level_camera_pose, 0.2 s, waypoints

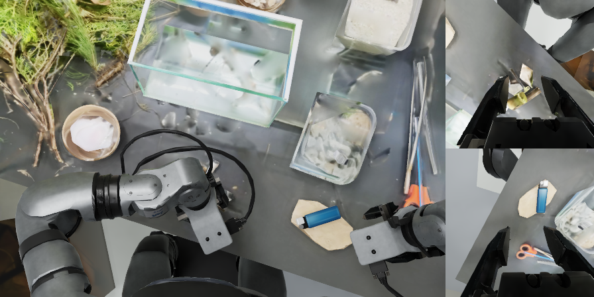R 278 728 -29, -19 97 -12, -31 6 95, 54. L 11 814 11, 20 95 -24, -91 9 -41, 52. Camera 850, 5 99 15, 100 -5 0
R569682243481597488469506595054 L503703253520595476409509459052

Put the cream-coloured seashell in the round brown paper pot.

R569682243481597488469506595055 L503707251519595475409507459041
